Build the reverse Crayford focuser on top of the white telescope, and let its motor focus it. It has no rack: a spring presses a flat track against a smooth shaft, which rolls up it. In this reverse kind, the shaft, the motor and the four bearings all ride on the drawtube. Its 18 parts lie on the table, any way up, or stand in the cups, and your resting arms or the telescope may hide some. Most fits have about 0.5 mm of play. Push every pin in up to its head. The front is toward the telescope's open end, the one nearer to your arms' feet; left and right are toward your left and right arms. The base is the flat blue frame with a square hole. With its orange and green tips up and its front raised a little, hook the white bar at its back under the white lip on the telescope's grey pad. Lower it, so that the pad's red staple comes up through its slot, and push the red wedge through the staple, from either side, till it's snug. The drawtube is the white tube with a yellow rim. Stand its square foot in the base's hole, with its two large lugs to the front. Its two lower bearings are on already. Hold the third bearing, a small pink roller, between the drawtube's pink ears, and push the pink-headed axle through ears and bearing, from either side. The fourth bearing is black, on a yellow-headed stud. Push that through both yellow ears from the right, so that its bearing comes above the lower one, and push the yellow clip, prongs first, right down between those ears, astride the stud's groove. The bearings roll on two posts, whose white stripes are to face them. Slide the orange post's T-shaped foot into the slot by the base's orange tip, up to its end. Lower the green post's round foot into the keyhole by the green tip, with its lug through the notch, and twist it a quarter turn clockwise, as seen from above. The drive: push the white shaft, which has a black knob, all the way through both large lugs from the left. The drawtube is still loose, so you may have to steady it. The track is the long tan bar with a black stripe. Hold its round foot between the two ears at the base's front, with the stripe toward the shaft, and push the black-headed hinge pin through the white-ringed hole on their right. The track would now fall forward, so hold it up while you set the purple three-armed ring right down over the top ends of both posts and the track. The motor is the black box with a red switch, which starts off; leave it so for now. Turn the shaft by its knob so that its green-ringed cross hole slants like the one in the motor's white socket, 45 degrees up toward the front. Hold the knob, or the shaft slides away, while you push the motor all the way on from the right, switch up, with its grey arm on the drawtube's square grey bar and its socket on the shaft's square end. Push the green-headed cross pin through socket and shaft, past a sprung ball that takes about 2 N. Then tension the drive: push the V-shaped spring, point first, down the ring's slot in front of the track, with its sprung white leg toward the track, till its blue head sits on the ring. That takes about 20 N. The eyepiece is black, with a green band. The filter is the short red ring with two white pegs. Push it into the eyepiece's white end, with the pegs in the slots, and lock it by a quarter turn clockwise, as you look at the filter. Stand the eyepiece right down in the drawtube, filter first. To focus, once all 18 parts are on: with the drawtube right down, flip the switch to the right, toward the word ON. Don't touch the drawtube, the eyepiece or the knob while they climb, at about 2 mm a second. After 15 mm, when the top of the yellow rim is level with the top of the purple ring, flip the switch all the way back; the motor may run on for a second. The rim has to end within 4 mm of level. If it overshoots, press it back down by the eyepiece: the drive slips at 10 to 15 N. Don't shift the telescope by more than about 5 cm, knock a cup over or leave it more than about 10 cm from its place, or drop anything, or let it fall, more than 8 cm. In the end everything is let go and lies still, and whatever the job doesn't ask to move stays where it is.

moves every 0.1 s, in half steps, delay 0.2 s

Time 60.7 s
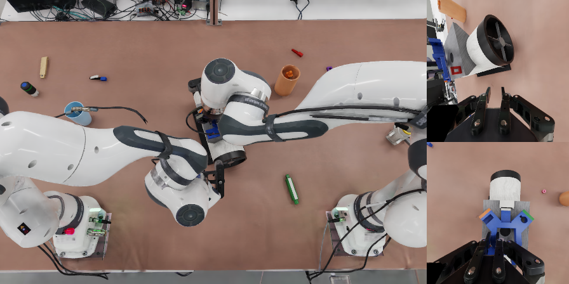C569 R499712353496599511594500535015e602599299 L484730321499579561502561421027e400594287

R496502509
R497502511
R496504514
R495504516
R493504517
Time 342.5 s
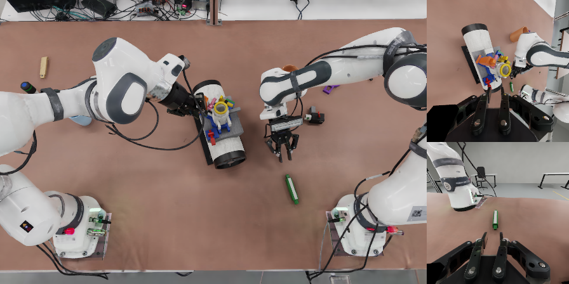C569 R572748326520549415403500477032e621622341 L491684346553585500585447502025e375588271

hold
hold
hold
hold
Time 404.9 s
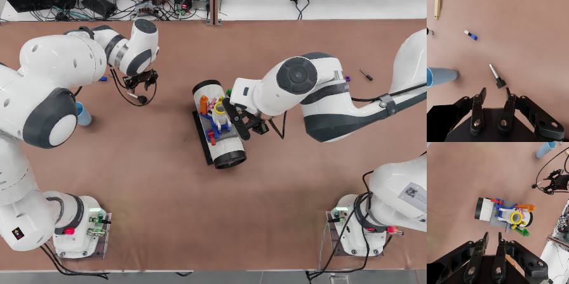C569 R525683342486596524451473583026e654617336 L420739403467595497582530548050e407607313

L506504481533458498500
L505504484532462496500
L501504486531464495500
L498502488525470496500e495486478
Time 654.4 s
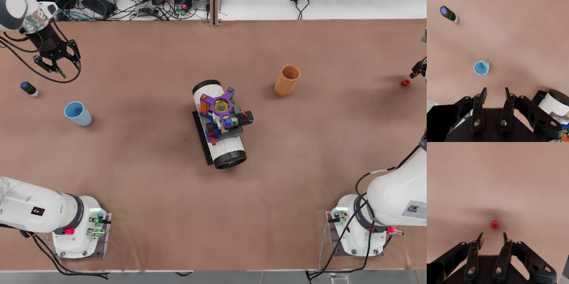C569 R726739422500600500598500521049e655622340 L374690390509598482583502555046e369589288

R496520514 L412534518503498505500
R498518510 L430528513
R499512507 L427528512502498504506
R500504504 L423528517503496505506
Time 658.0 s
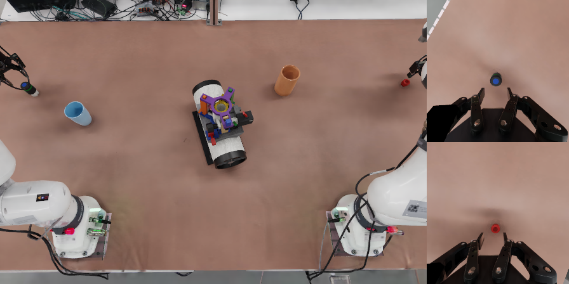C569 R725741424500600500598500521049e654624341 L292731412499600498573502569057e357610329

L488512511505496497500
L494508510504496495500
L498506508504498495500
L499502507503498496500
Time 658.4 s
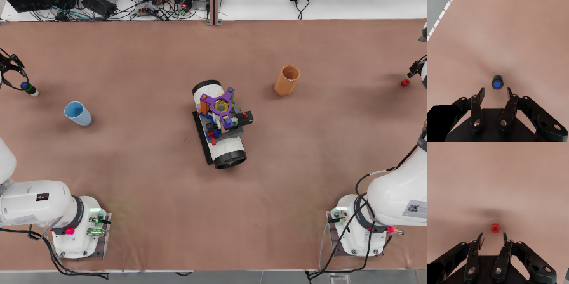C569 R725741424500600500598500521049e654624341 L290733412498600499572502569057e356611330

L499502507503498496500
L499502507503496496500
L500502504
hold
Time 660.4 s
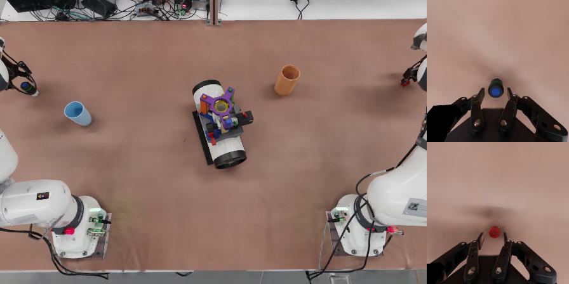C569 R725751423501600499598499521049e656628344 L291745413501600499570500571057e355617335

R502520508 L493520504
R502522508 L493520504
R502516508 L494516506
R502512508 L494510506
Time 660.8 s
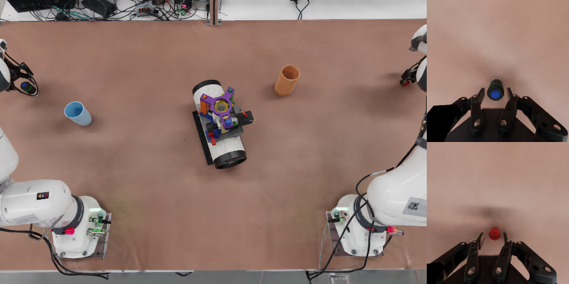C569 R725754423501600499598500521049e656630344 L291747412501600499570500571057e355618336

R501506511 L494506506
R501504511 L494502506
R501502511 L494500506
R501502511 L495500503
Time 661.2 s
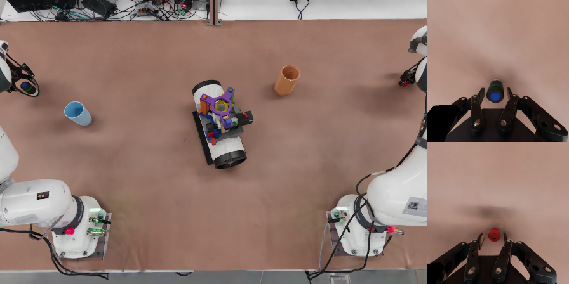C569 R725755423501600499598500521049e656630345 L291749413501600499570500571057e354619337

R502502508
R503502505
R502502504
hold
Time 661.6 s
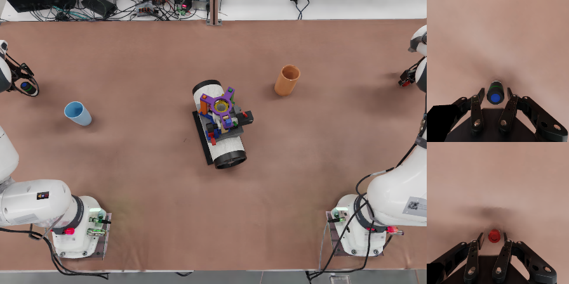C569 R725756424500600501598500521049e656631345 L290749413500600500570500571057e354619337

hold
hold
hold
R498498496
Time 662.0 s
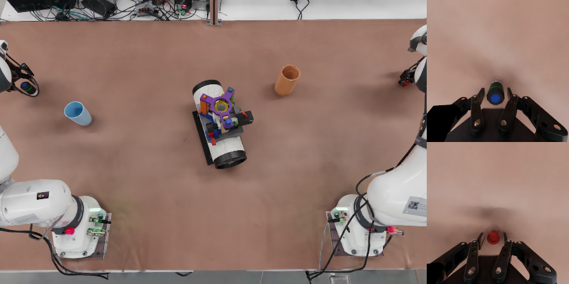C569 R725756425500600501598500521049e656631345 L290749413500600500570500571057e354619337

R498498496
R498498496
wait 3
R499498498500500500460
R499498498500500500460
R499498498500500500460
R499498498500500500467
R500498500500500500470
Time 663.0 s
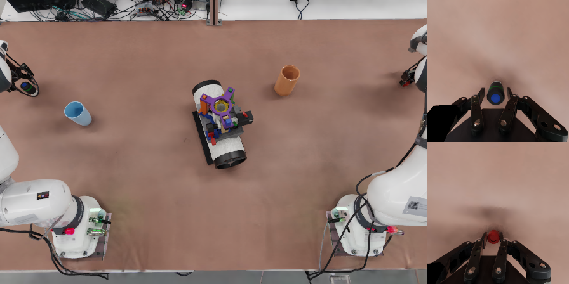C569 R725756425500600500598500521031e656631345 L290749413500600500570500571057e354619337

R497498499500500500470
R497498499500500500470
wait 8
R493470499499502503490 L502500499500500500460
R487442498498502505490 L502500499500500500460
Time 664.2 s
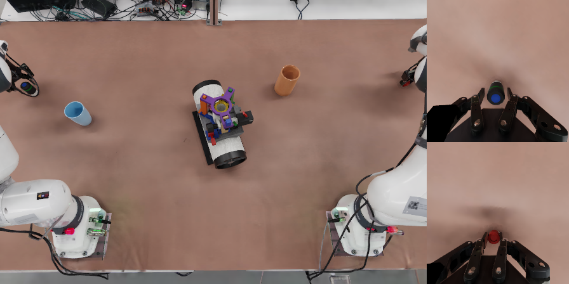C569 R725756425500600500598500521031e656631345 L290749413500600500570500571057e354619337

R464428497494504514490 L502500499500500500460
R443424494491506521490 L502498499500500500460
R427430496488508524490 L502498499500500500460
R447454499491508516490 L502498499500500500460
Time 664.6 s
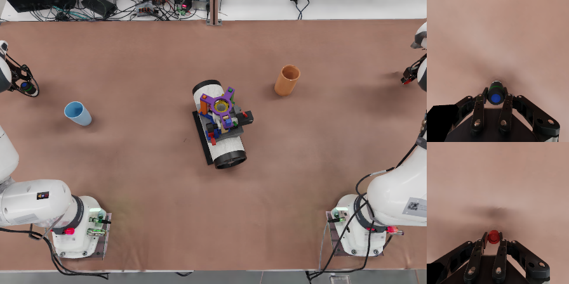C569 R722749424495600499598505521031e656628344 L290749413500600500570500571040e354619337

R432456500491510521490 L509470500501500497460
R410452498487514527490 L514442501503502496490
R402450498487514530490 L539426502504506491490
R405448501487514527490 L564418497503508485490
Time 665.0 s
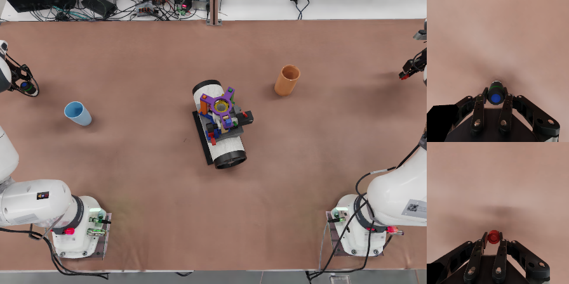C569 R711740423482598494596519519031e655624341 L290748414500600501570500571040e354618336

R415450502488512524490 L580420493504510482490
R445468502491510516490 L565442490503508485490
R446472502492510515490 L570448490503508485490
R439472501492512518490 L574450490504508482490
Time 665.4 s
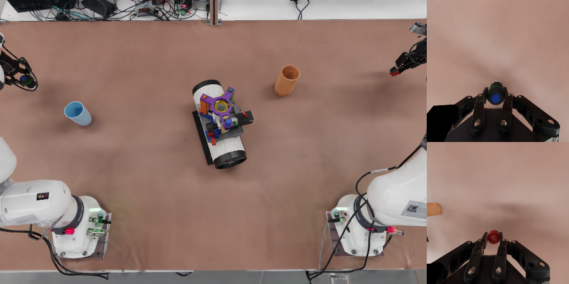C569 R695732422468594488593534513031e654621339 L297738415505600504573494568040e356613332

R428466500489514522490 L584446491504510482490
R446472502492512515490 L566454492503508485490
R446470502492512515490 L569452493503506485490
R439470501491512516490 L573450493503508485490
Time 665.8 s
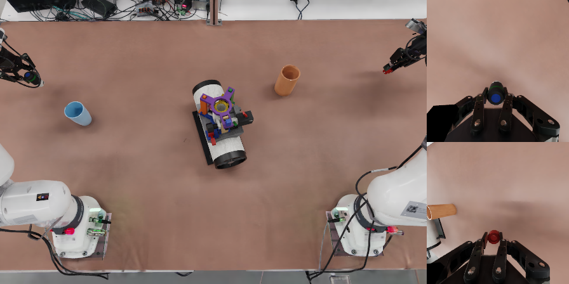C569 R684727422458590485590543510031e653619338 L307732415513599506575486565040e358608326

R427466499488512520490 L583444494505508484490
R447474499491510514490 L567454494502506487490
R445474500491510514490 L570452492504506486490
R440472498491512516490 L575450492503508485490
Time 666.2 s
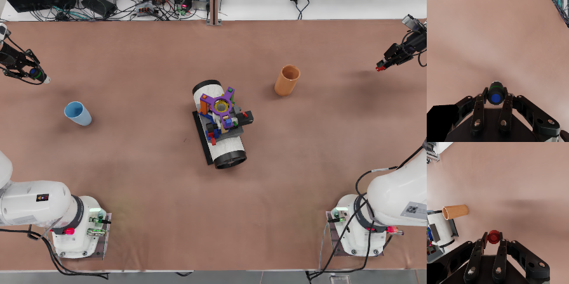C569 R674722422450585483585552506031e653618337 L317726415519598508576480562040e360604322

R426468497488514520490 L585448493505508484490
R445478495490512515490 L565456495502506487490
R443478494490512515490 L569454493502506487490
R437476493490512515490 L573452493504508486490
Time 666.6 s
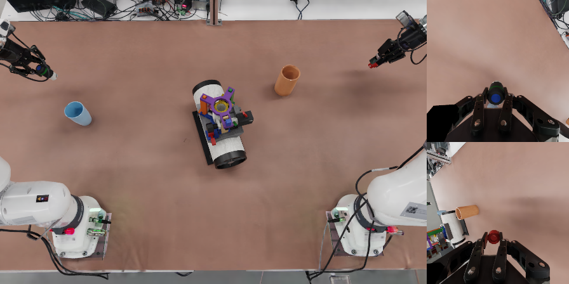C569 R663717422442579482580560502031e652617336 L327720415526596510577473558040e361601317

R423470491489512517490 L583448494503508485490
R441478491491512514490 L565458495502506487490
R438476490490512515490 L569456493502506487490
R433476488488512516490 L571454493502506487490
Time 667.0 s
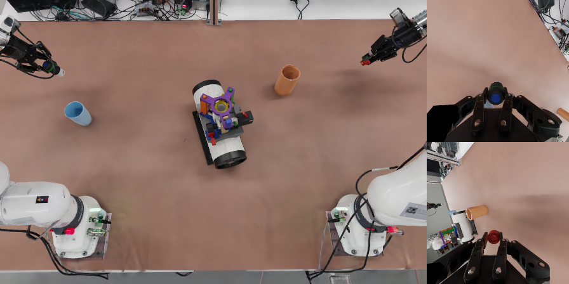C569 R651713422434572480574567498031e651616336 L339714416533594511577466554040e363598312

R424472489486512517490 L583450494504508486490
R442482490488510511490 L565458495503506489490
R439482492488510511490 L569456493503506489490
R432478491489512513490 L573456493502506487490
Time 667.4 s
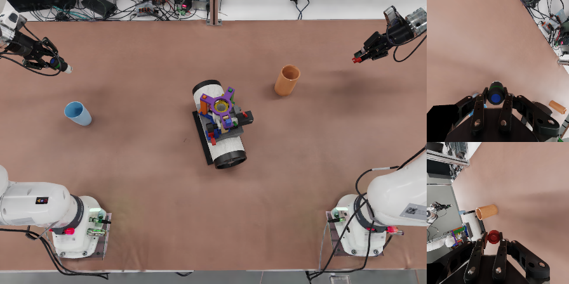C569 R642709421428566480568573494031e650614335 L348710416538592512577462551040e364596309

R420474491486512517490 L583450494503508485490
R438482490488510511490 L565458495502506487490
R435482489488510511490 L567458494503506489490
R431480489487510514490 L571458493502506487490
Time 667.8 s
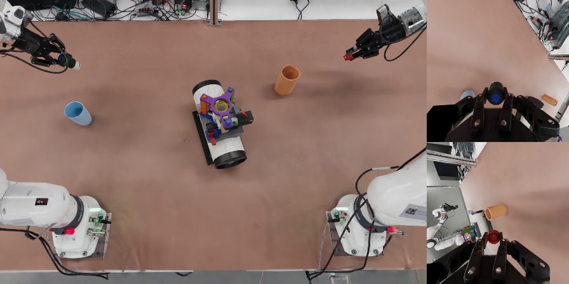C569 R631705421422559479561578490031e649613334 L359705416543589513576456548040e366594305

R420476491486512517490 L583452494504508486490
R441484491488510511490 L565460495503506489490
R438484490487510509490 L567458494503506489490
R432480491486510512490 L571458493502506487490
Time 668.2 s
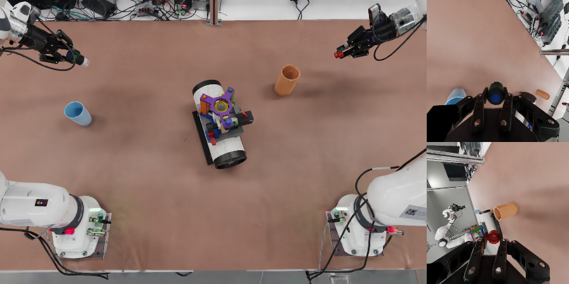C569 R619701420416551479554583486031e647612333 L370700416548586514575451544040e367593302

R420476491485510515490 L583454494504506486490
R438484490487508509490 L565462495502506490490
R436484491487508509490 L570460494502506490490
R432482491486510512490 L572458495502506487490
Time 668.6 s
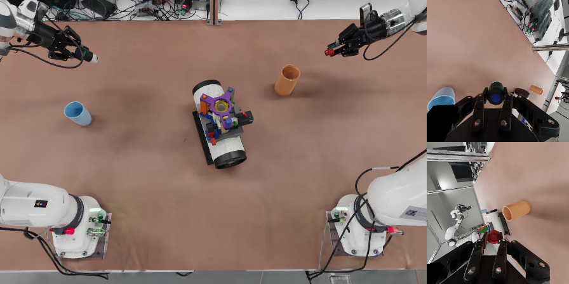C569 R608697420412543479546587483031e645611332 L380695416553583514574446541040e368592300

R421478492485512515490 L584454496504506486490
R442486493487510509490 L565462495502506490490
R437486493487510509490 L567462494502506490490
R432484496485510510490 L571460496502506487490
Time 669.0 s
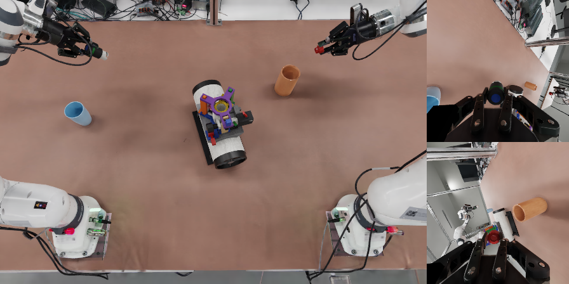C569 R596692419408533479537590478031e643610331 L393690416559580514572440536040e369591298

R421482497484512513490 L582454497504506486490
R439490496486510508490 L565462495502506490490
R437492497486510508490 L568462495502506490490
R433488497487510509490 L572460495503506489490
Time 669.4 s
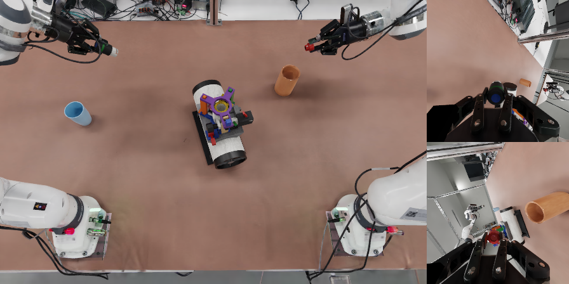C569 R586688418405525480530592475031e642609330 L402687416563576514570436533040e370591297

R422482499484512513490 L583456499504508486490
R440490498486510508490 L565464499503506489490
R437490497486510508490 L566462501503506489490
R433488497485510510490 L570460503503506489490
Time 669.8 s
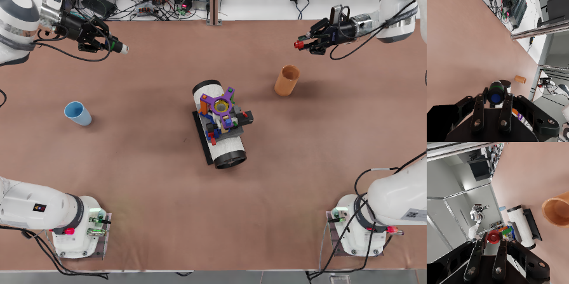C569 R575684418403516481521593471031e640609330 L413683415567573513567432530040e371591296

R422482499484510513490 L582456506505508488490
R440492498486508508490 L567462507504506491490
R436492498486508508490 L571460510504506491490
R430488501485510510490 L573460513505506488490
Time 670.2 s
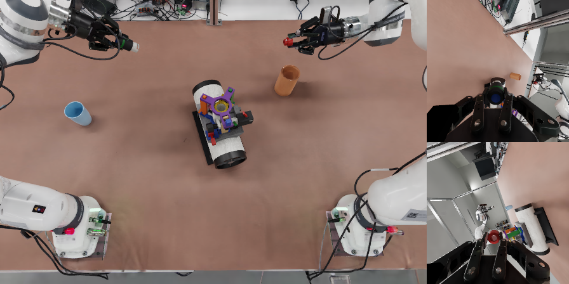C569 R564681417402506483512594467031e637609330 L424679414572568512564428526040e373591295

R420484500483510514490 L583456515507506487490
R438494499484508509490 L565466515504504491490
R436494498484508509490 L570468517504506491490
R431490503483508511490 L576466518506506490490
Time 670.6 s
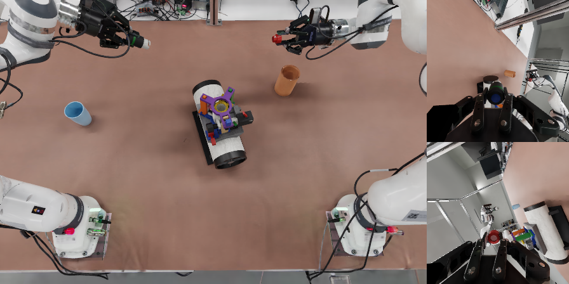C569 R553676417401497485503593464031e635609330 L435674414576564511561424523040e374591295

R420486504481508515490 L588464521507508487490
R438496504483506511490 L571474523504506491490
R434498504483506511490 L575478526504506491490
R431496507483508514490 L580478530505506488490
